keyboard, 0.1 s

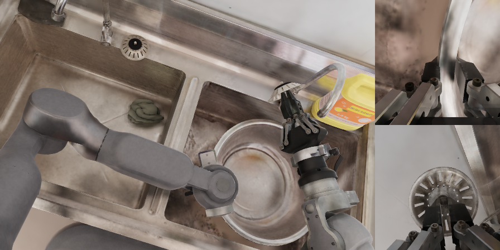R 321 588 265, -16 16 97, -44 87 -22, 11. L 270 972 107, 25 96 8, 94 -26 21, 17. Camera 863, 18 94 30, 98 -19 0

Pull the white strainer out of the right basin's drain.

R> x11 L> f2 x17
